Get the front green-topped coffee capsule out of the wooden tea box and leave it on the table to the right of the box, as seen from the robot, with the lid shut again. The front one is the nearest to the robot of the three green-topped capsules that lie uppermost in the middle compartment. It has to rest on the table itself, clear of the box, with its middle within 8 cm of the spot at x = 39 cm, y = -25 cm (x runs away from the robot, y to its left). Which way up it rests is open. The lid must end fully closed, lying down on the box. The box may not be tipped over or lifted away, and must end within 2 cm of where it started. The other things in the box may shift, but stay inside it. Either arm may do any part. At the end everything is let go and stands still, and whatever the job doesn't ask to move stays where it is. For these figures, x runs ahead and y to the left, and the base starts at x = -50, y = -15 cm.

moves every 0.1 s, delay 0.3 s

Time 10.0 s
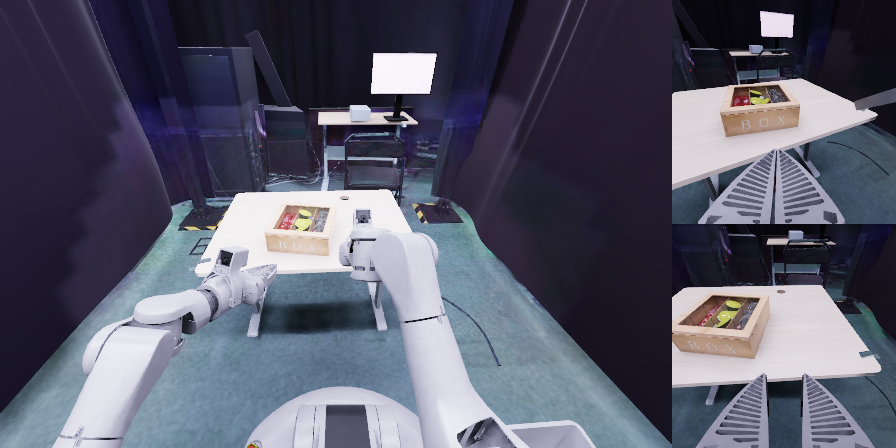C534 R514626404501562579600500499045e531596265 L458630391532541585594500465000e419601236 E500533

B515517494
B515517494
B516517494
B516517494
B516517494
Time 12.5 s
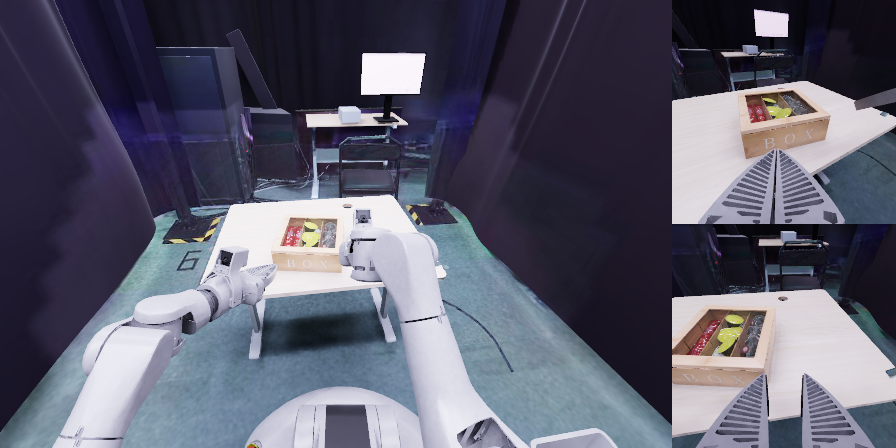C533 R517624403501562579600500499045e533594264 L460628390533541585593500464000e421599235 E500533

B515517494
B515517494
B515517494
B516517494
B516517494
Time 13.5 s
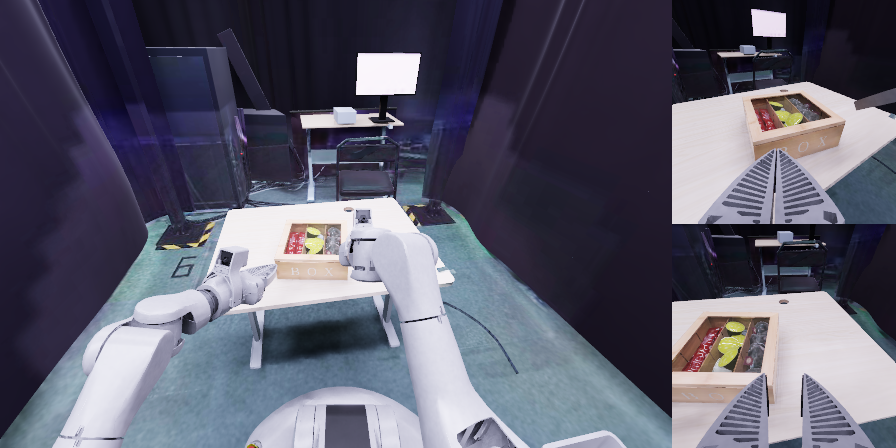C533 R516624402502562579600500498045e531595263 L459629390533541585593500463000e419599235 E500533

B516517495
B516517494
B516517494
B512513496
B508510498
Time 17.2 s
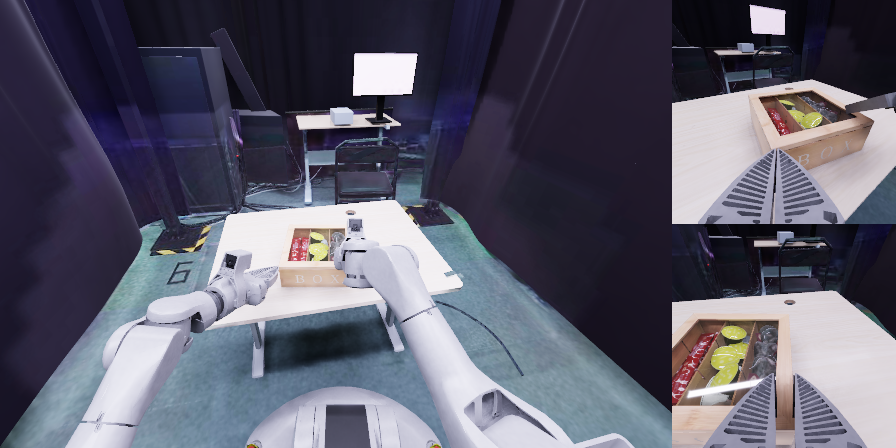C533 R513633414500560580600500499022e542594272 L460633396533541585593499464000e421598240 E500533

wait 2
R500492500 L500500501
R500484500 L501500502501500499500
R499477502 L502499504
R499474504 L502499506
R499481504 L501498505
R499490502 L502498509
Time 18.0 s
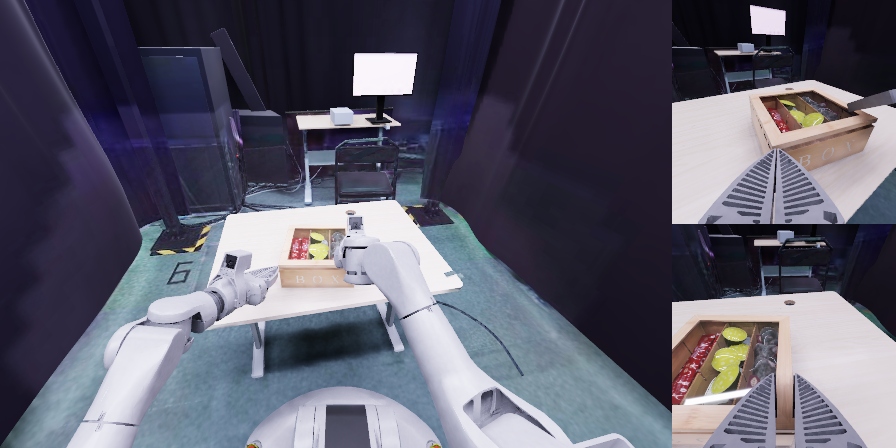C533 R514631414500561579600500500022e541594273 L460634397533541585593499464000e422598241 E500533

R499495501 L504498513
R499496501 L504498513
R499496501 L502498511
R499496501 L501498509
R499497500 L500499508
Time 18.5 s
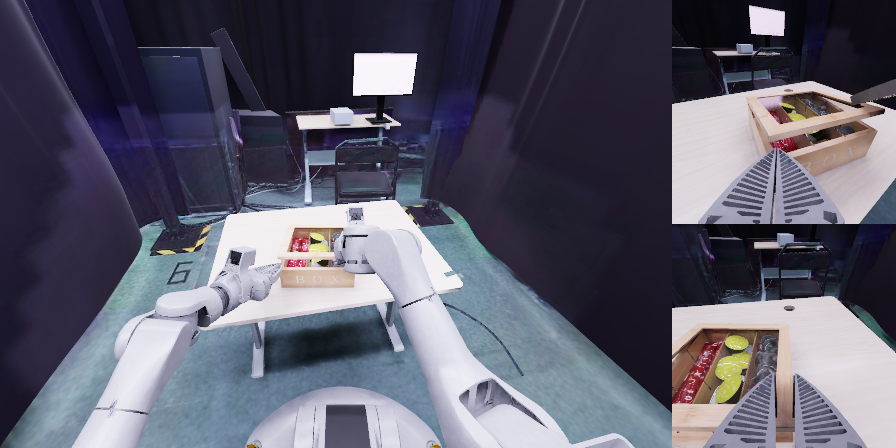C533 R514626415501561580600500500022e540592275 L462634401534541585593498464000e422598245 E500533

L500499506
L500497506
L500497506
L500497505
L500498504
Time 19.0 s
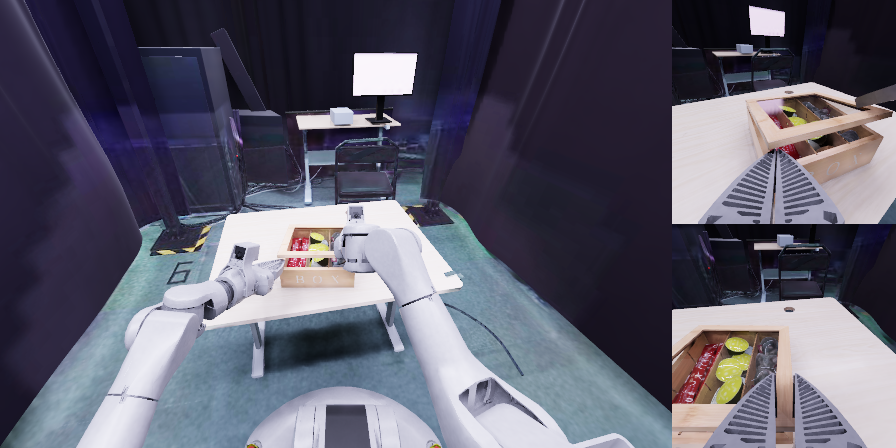C533 R514625415501560580600500499022e540592275 L463633404534541585593499464000e423598248 E500533

L499499502
hold
hold
hold
hold
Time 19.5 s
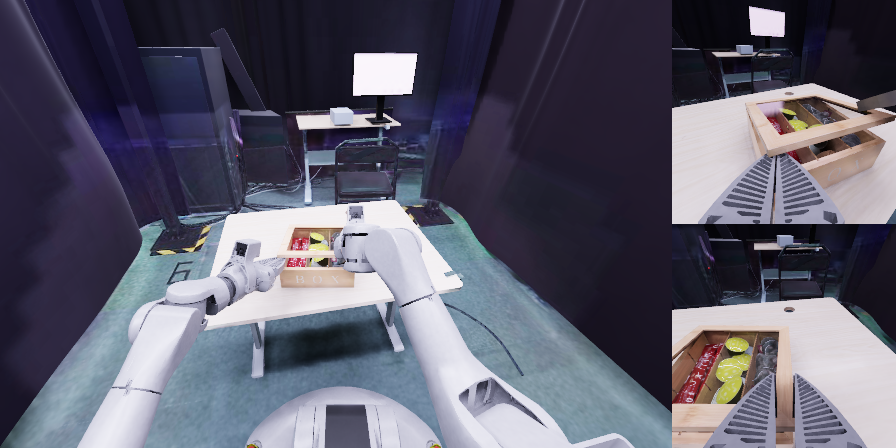C533 R514625415501560580600500499022e540592275 L463632406534540585593499464000e423598250 E500533

R500500500500499500524
R500500500500499500524
R503501500500500500515
R502501500
hold
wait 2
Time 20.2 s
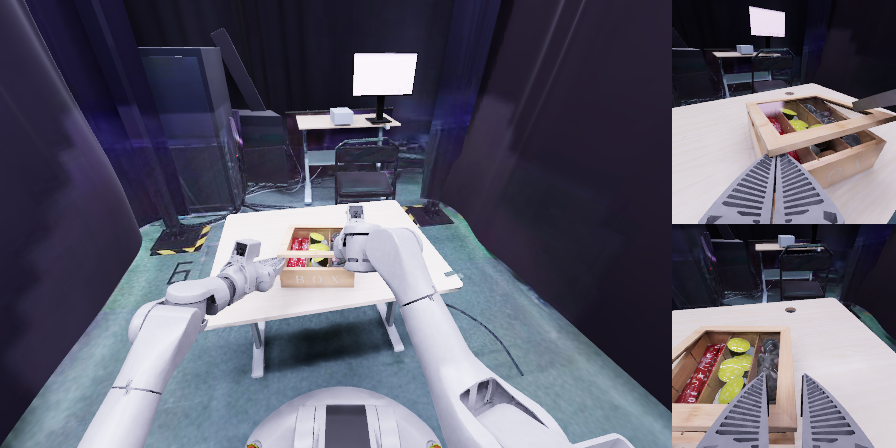C533 R513625415500560580600501500045e541593274 L463632406533540585593499464000e423598250 E500533

R502490493503495498500
R503479485507490497500
R506485474508487495500 L499500500
R509495466507487494500
R509501470504490494500
R505505474501488494500 L500495501
R500507473500484494500 L500491502
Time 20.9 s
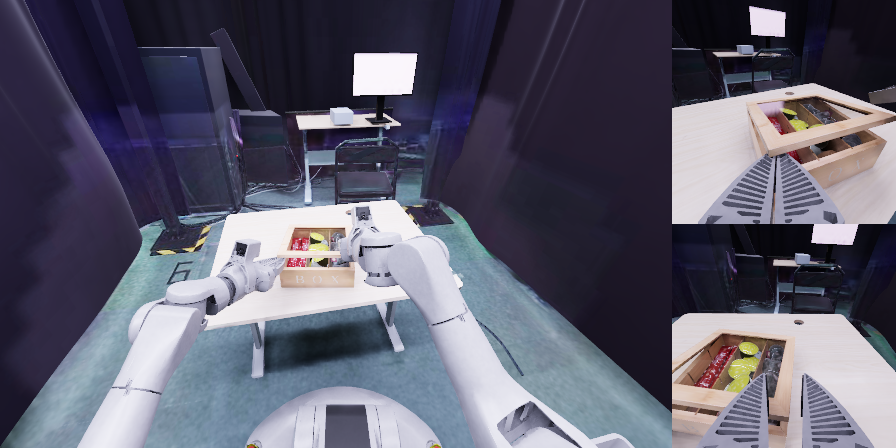C533 R514618408490552585599496514045e552598269 L463632406533541585593499464000e423598250 E500533

R498508485498484492511 L500477506
R494510498495485491511e535487532 L499466510
R496503504497491494506e523488529 L500472508
R500500511499494494508 L502473510
R491504509497491494508 L502469513
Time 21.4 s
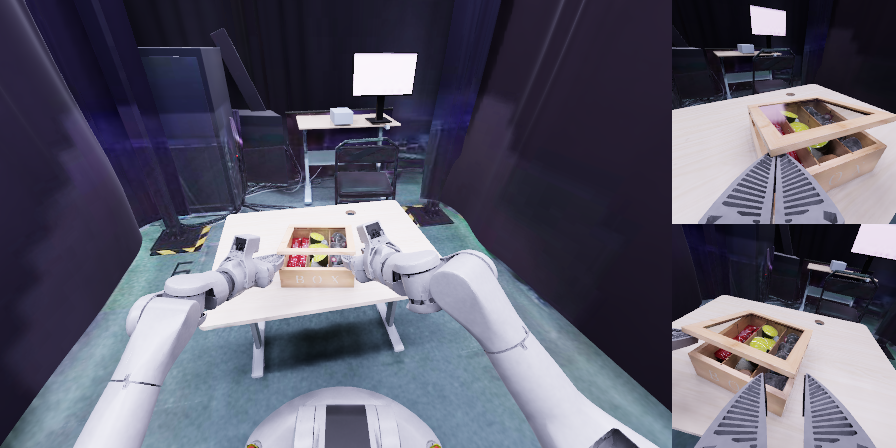C533 R513621396474555580591486539052e572600266 L462628407533541585594499465000e423598252 E500533

R491503511496490493500 L502462517
R493501513496490493500 L502463520
R493501514497490494500e517473538 L502465523
R494501515497491494500e518470537 L502466524
R502496515499496496500 L502478515
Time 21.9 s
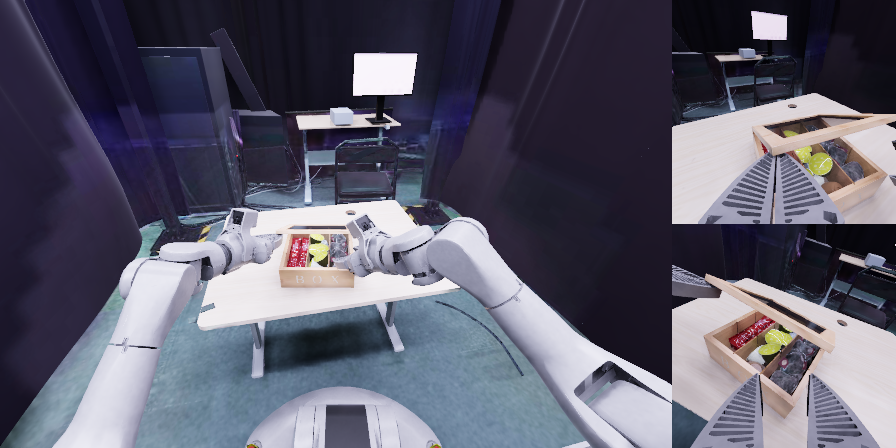C533 R508623399467563571581480555062e580593281 L462614413532541585594499465000e422595262 E500533

R499494517499495496500 L502479517
R491502514497490494500 L503479523
R494497520498491494500 L503475526
R493495525498490493500 L502478524
R488498525496486492500e493452541 L502481522
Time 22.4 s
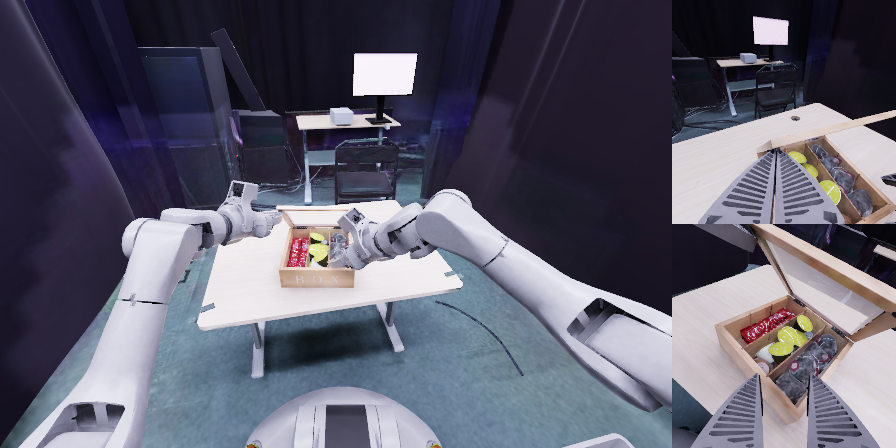C533 R504627403463571560569478569062e585581295 L462602423532541585594499465000e421591274 E500533

R486494527496485492500e485449541 L502488514
R487487531498487492500 L502493506
R489487521499492495500 L502498501
R488491516499493496500 L503499500
R489500512498491495500 L503499500
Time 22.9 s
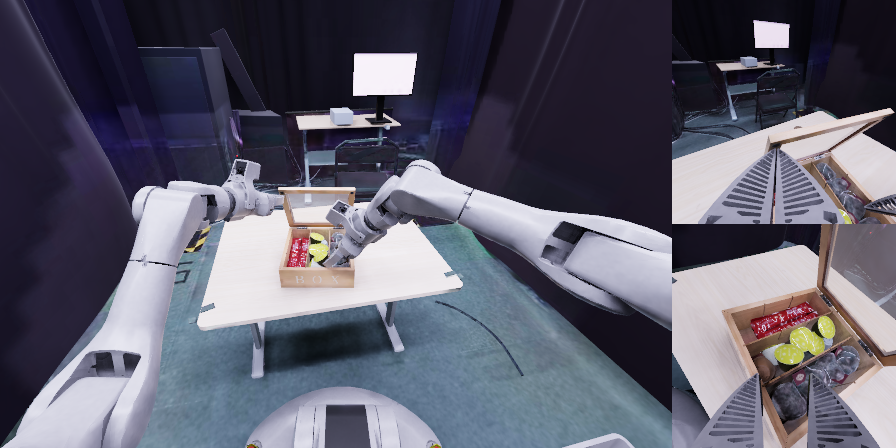C533 R499632410461582543548478585062e582563312 L462594433532541585594499465000e422585285 E500533

R488498512498492496500 L502499500
R490498509500496498500 L502499499
R493501506 L502499499
R496505504
R497505503
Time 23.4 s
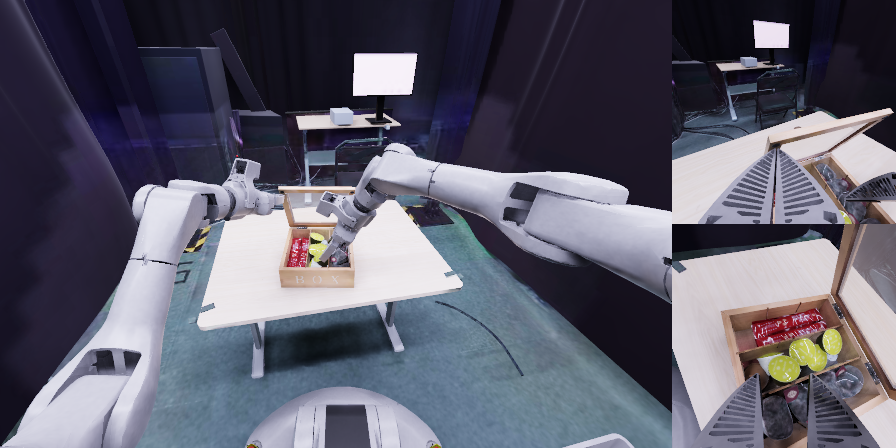C533 R495632416463586534535479591062e571553319 L462594433533541585594499465000e422585286 E500533

R497506501
R497506501 Le495497501
R497506501 Le495497501
R497505501 L497500501
R498504500
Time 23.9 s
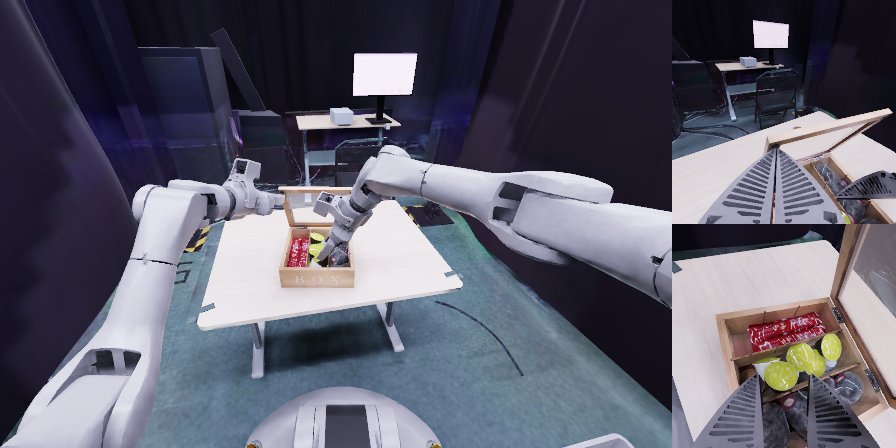C533 R493633418463586535534478591062e567553319 L463594433533541585593498464000e421585286 E500533

R499502500
hold
hold
hold
hold
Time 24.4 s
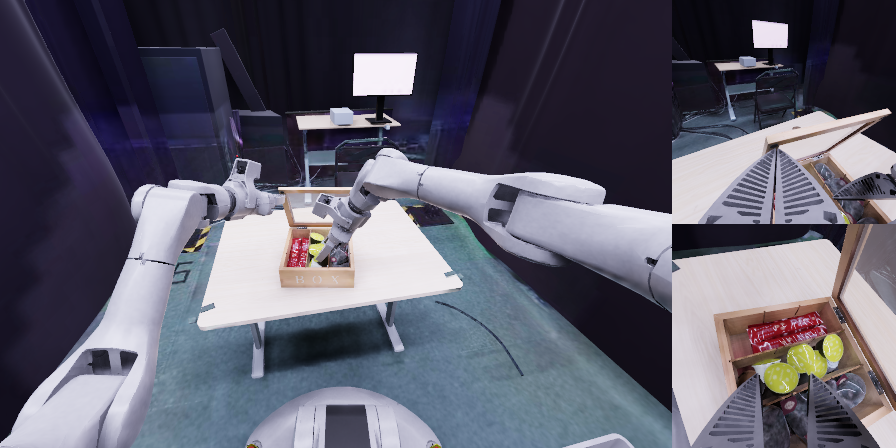C533 R492634419463586534534478591062e565553319 L462594433533541585593499464000e420585285 E500533

hold
hold
R498506500
R496511500
R496510500
R497508501
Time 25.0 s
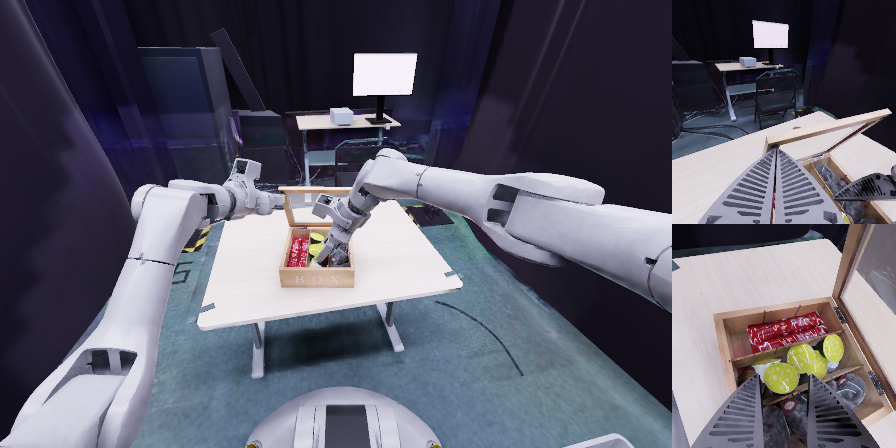C533 R492635419463586535534478592062e565553319 L462594433533541585593499464000e420584285 E500533

R497506503
R497505502
R497504501
R498505501
R498505502
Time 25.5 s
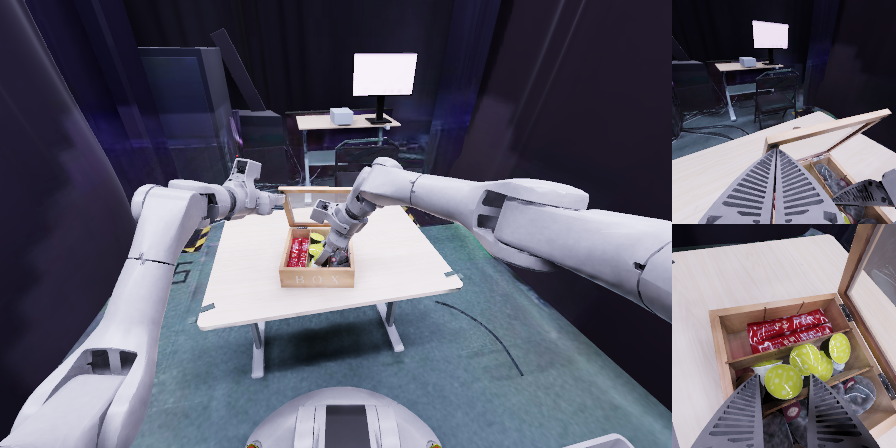C533 R491639419463586535534478592062e561555318 L462594433533541585593499464000e420584285 E500533

R497505502
R498503501
R499501499500500500495
R500500499500500500495
R501500500500500500494
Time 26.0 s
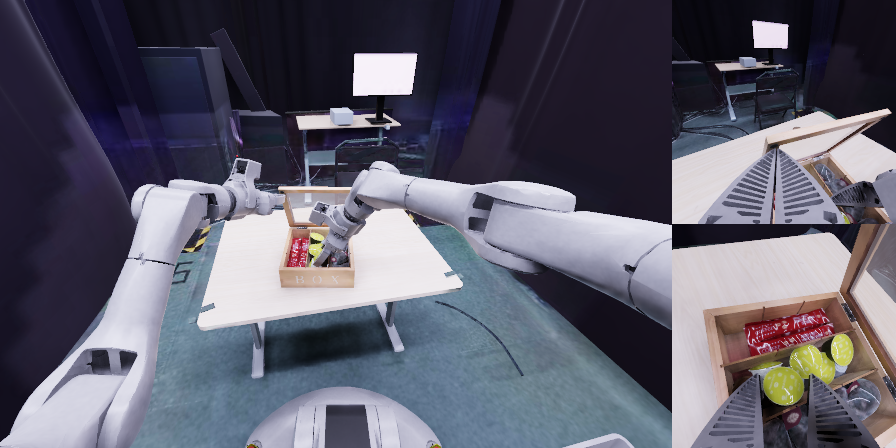C533 R490641420463586535534478592062e558555318 L462594433533541585593499464000e420584285 E500533

R502500501500500500494
R502500501500500500494
R501500500500500500494
R501500500500500500495
R501500501500500500495
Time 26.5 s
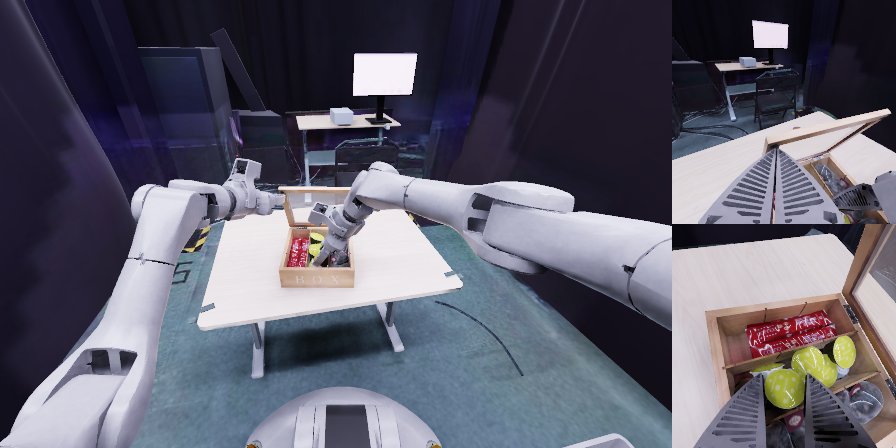C533 R489641420462586534533478592053e558555318 L462594433533541585593499464000e420584285 E500533

R501500500500500500507
hold
hold
hold
R499487499
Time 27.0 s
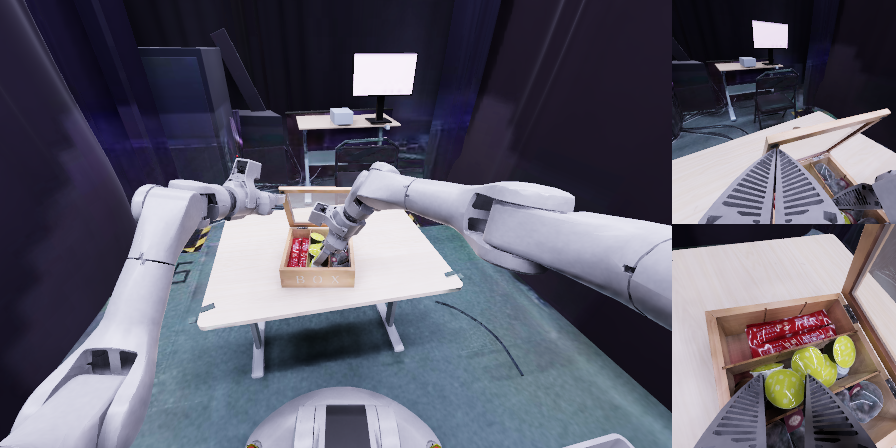C533 R489641420462586534533478592052e558555318 L463594433533541585593499464000e420584285 E500533

R499474498
R504455501
R509443503
R507462504
R502484503
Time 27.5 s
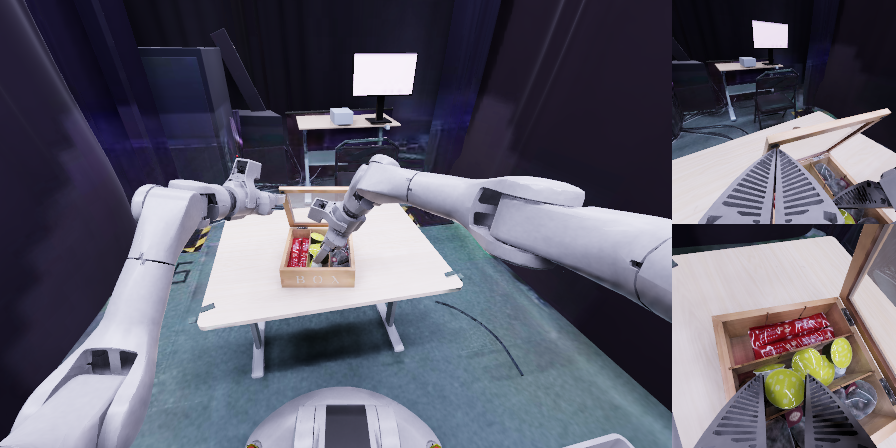C533 R489635419463587534533478592052e561553319 L463594433533541585593499464000e420584285 E500533

R498496499
R497497499
R497497499
R497497500
R498497500
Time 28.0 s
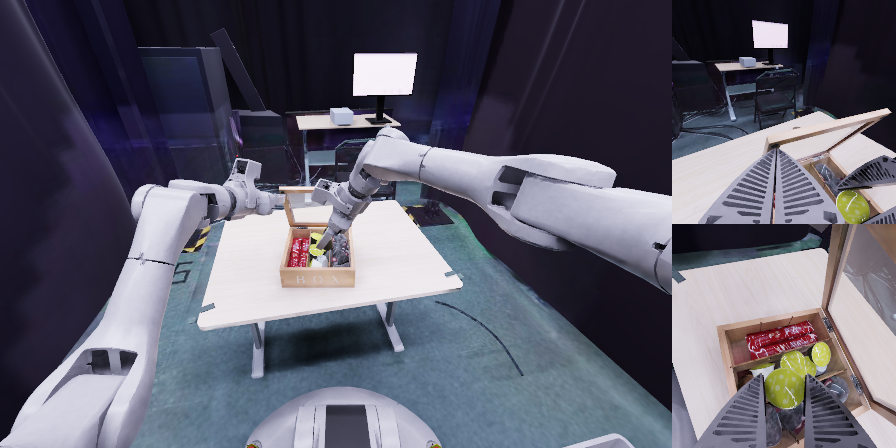C533 R492624420463586534533477592052e566548321 L463594433533541585593499464000e420584285 E500533

R498498500
hold
hold
R513494506503505502500
R526490512505510505500
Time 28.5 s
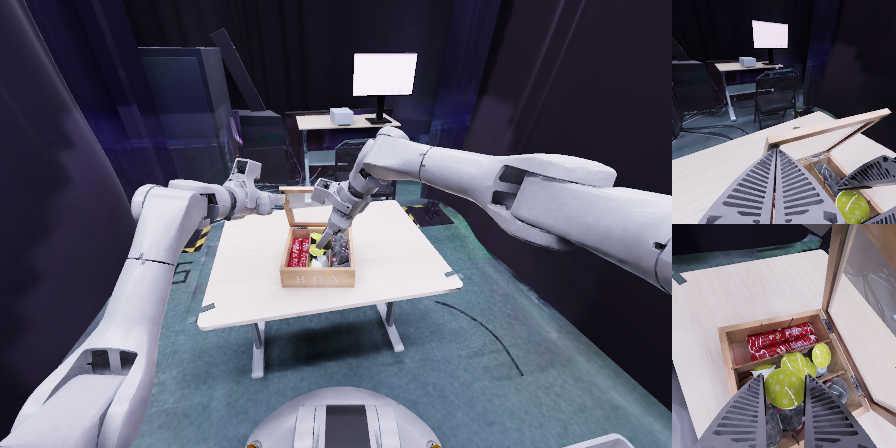C533 R492624420463586534533478592052e566548321 L463594433533541585593499464000e420584285 E500533

R526500507502508503500
R528507506502507502500
R530504511504509503500
R534507511503509503500
R534509510503508503500
R535508512503509504500
